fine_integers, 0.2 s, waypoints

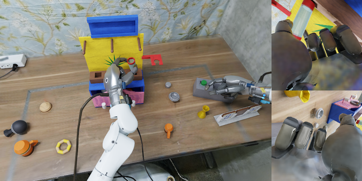R 476 -384 157, -7 89 -44, -80 21 56, 41, tips -56 -135 236, -55 -187 237, -22 -139 139, -2 -145 134, 13 -153 127. L 622 -63 250, 60 -74 -31, 78 63 0, 28, tips -52 151 217, -53 192 218, -21 150 135, -3 156 126, 14 163 110. Camera 108 26 793, 57 -12 -82, -20 -98 0
47559,-38413,15711,-11105,20850,13427,4096,-5615,-13475,23642,-5471,-18708,23726,-2160,-13948,13948,-188,-14467,13350,1269,-15330,12653,62164,-6324,24974,8346,17482,-6060,2823,-5208,15126,21742,-5307,19179,21832,-2060,15047,13527,-293,15644,12552,1421,16339,10998

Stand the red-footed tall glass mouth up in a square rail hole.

48230,-41348,15277,-11517,21317,12068,4403,-5615,-13476,23642,-5437,-18625,23713,-2160,-13948,13949,-188,-14466,13351,1269,-15330,12653,62173,-6421,25269,8330,17440,-6047,0,-5205,15127,21741,-5304,19172,21831,-2060,15047,13527,-292,15643,12555,1420,16340,10997
